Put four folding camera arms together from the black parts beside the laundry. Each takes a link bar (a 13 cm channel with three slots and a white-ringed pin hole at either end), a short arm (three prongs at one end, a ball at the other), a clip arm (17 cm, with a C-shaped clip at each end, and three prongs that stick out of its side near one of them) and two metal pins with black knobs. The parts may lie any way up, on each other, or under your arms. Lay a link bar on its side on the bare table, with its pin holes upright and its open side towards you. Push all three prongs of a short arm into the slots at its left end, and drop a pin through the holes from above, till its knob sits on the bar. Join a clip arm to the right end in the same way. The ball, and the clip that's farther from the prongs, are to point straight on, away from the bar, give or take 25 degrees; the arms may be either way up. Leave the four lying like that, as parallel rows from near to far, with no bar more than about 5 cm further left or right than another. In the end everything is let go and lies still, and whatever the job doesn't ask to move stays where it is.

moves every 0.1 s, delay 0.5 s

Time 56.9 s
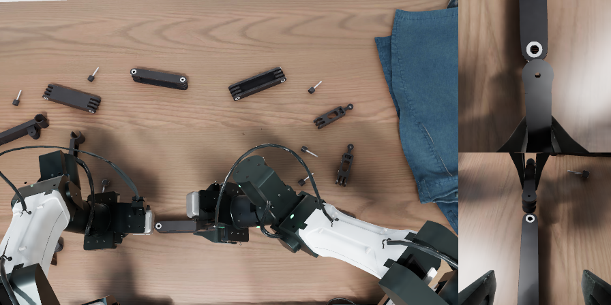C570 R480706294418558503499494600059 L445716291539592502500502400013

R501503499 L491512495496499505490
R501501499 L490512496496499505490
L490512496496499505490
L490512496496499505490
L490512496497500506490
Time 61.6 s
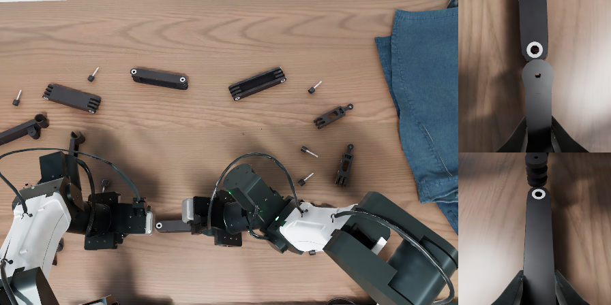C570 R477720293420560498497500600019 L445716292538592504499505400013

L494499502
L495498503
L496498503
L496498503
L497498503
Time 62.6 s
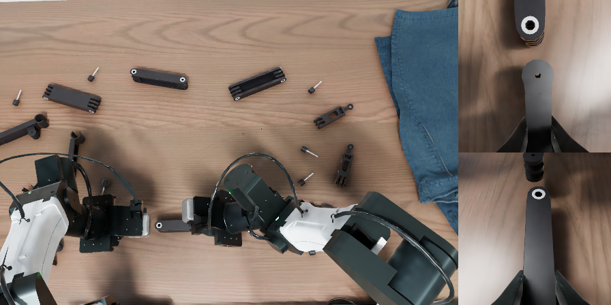C570 R477720293420559498498499600019 L442717291533594505502504400013

L499498503
L499498503
L499499502
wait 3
L508507497496502498490
L514513495492503496490
L515515494491504496490
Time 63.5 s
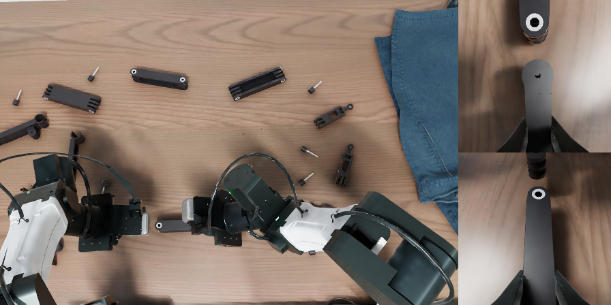C570 R477720293420559498498499600019 L441717291533594505502505400013

L513510498495502497490
L511504504500500497490
L509502503
L509502499498499497490
L509503498498499497490
L509504497498500497490
L509505496498501497490
L509506495497501497490
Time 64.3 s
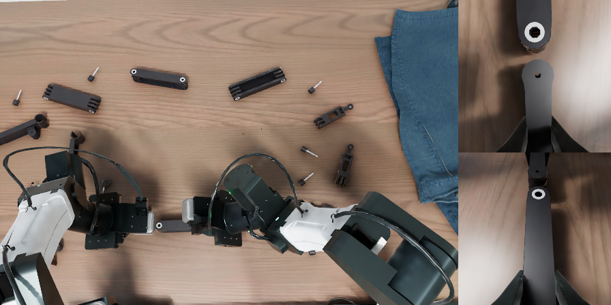C570 R477720293420559498498500600019 L444720292534594501501501400013

L509507494497501497490
L509507493497501497490
L509508492497501497490
L509508491496501497490
L509509490495501496490
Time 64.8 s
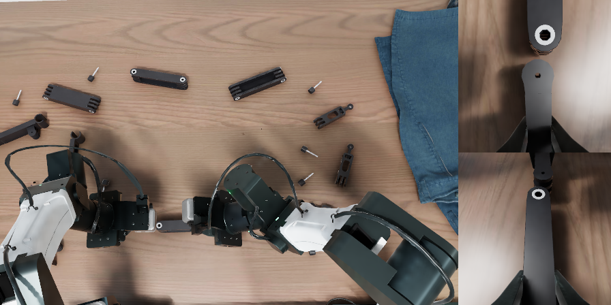C570 R477720293420559498498500600019 L444720293534594502503501400013

L510510489495502496490
L510507491498502497490
L511503492500503498490
L514503491499505498490
L515503492498506497490
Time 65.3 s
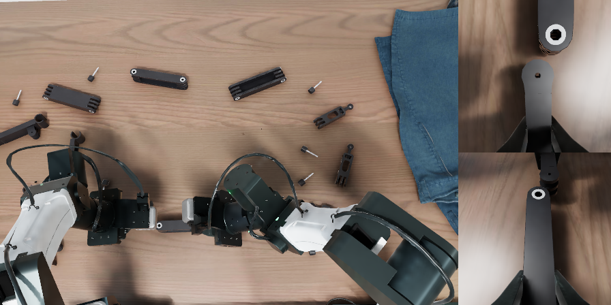C570 R477720293420559498497500600019 L444720294533594504503503400013

L515504493497506497490
L513504493497505497490
L512504493497504497490
L512504492497503496490
L512504492497503496490
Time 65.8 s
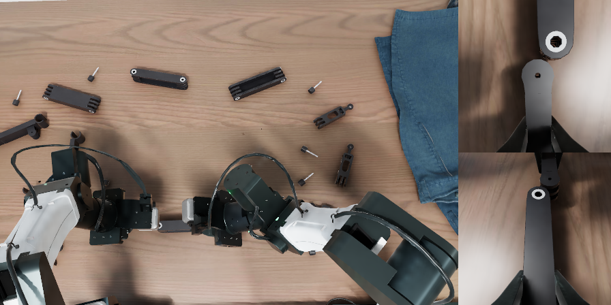C570 R477720293420559498497500600019 L445720295533594504500504400013

L512504492497503496490
L511504492497503496490
L511503491497502495490
L510503492497501495490
L509503492497501495490
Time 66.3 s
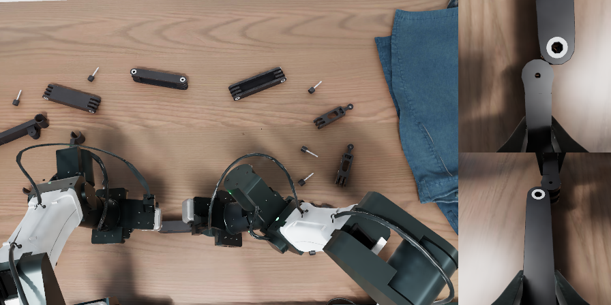C570 R477720293419559498497500600019 L446720295532595504498505400013

L509502492497501496490
R499500503 L505501493498501497490
R499500504 L502502494
R499500505 L500502495
R499500505 L500502495
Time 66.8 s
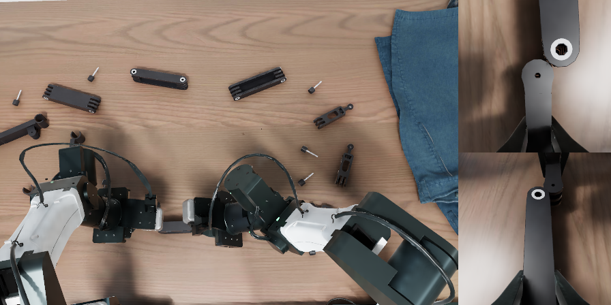C570 R477720292419559497497500600019 L447721295532595503497505400013

R499500506 L500501495
R499500506 L499501497
R500500508501503499490 L496501499
R500500508501503499490 L496501499
R500500507501503499490 L496501499
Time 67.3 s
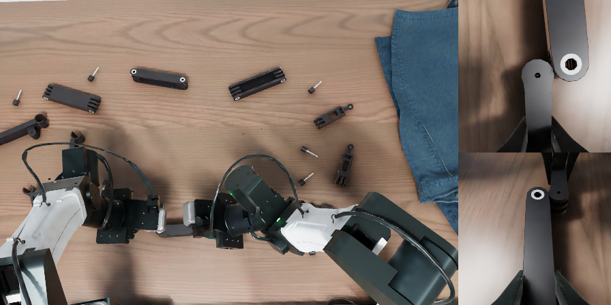C570 R477720291419558495494501600019 L449721294536593502496504400013

R499500507 L496501499
R499500506 L496501499
R499500506 L496501500
R499500506 L497501499
R499500506 L497501499
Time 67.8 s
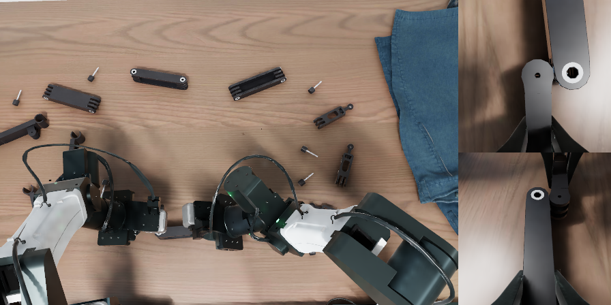C570 R477720290419558494494501600019 L450721294537593502496503400013

R499500506 L497501499
R499500506 L497500499
R499500506 L497500500
R499500507 L498500500
R500500507501503499490 L498500501
R500500507 L498500501
R500500507
R500500507502502499490 L500501497
R500500507 L501502494
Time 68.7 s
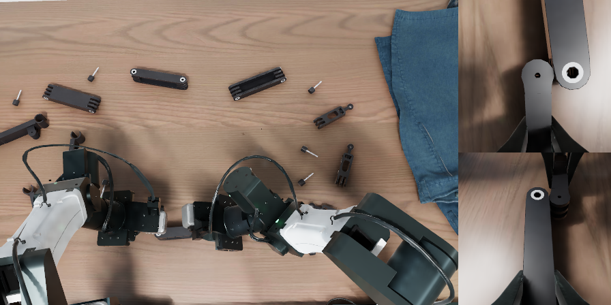C570 R477720290419558494493502600019 L449721293537593501495503400013

R500500507502502499490 L501502491
R501500508502502500490 L501503489
R501500508502502500490 L502504487
R502500509502503499490 L503506489
R502500510503503499490 L503507493
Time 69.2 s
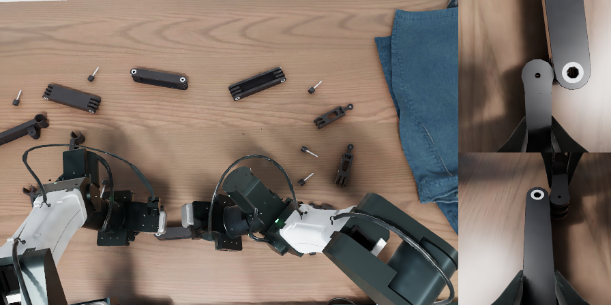C570 R476720290419559493494503600019 L449721293536593501495503400013

R502500510503503500490 L503507493
R502500510503503500490 L503506492497499499490
R502500510503503499490 L503506491497499499490
R502500509503503499490 L503506492497499499490
R502500510503503500490 L502506492497499499490
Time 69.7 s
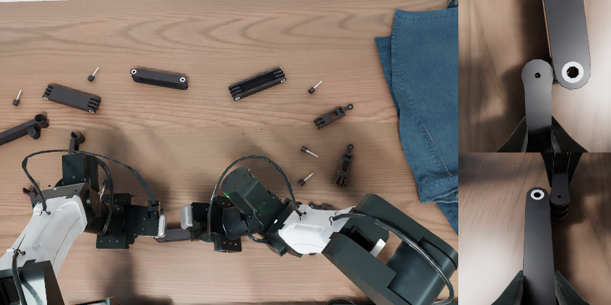C570 R476720289419559492493503600019 L449721292535594504495505400013

R502500509503503500490 L502506492497499499490
R502500509502503499490 L502506492497499499490
R502501506 L502503497
R501500506 L501503497
R501500506 L501503497
R501500506 L501504497
R501500505 L501504497
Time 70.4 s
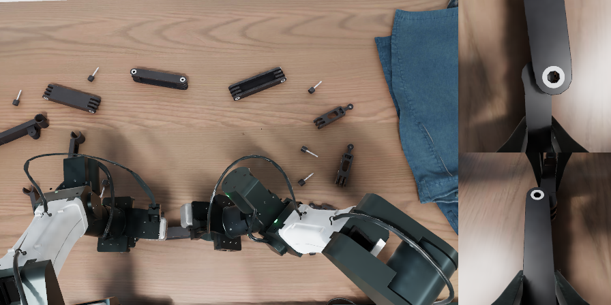C570 R476720290419559494494502600019 L449722291535594502495504400013

R501500506 L501504497
R501500506 L501504497
R501500505 L501504497
R501500505 L501504497
R501500505 L501504497
R501500506 L500499496495498499490
R501500505 L499494495491498498490
R501500504 L499494500494498499490
R501500497 L499494515
R498500483497493502490 L498492525508498500490
R497500480497492503490 L498492525508498499490
R498500481497492502490 L498492525508498499490
R499500483497492502490 L499492525508497499490
R499500484497493502490 L500494520506497499490
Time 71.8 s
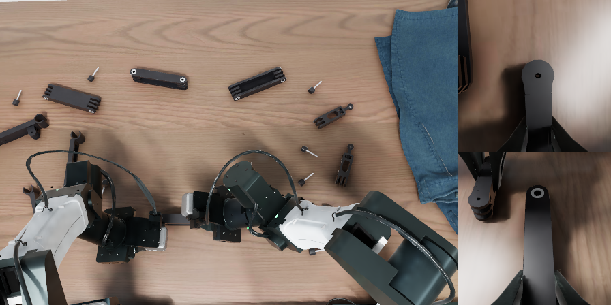C570 R477720296421561503503498600019 L449723283536593488495489401013

R499500485497493502490 L501496512504497499490
R499501485496494502490 L501497508502498498490
R499501487497496501490 L502498505
R500501491497497501490 L502498503
R500501494
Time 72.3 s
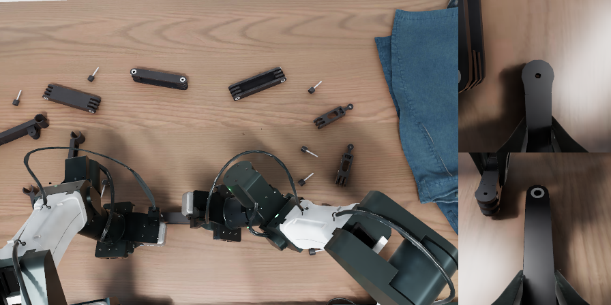C570 R477720297421561504503497600019 L449722286535593491494492400013

R500501496
R500501496
R500501496
R500501497
R500501497
